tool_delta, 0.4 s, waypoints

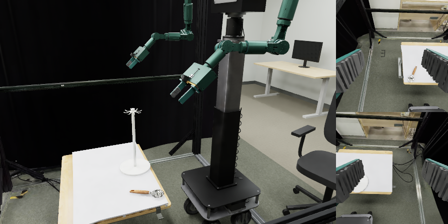R -286 313 1870, -68 69 -25, -37 -2 93, 80. L 42 299 1005, -70 66 -26, -36 -2 93, 80. Base. Camera 957, 0 34 94, 100 0 0

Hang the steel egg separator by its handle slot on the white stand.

R500500500 L500500500500500500500 B515491480
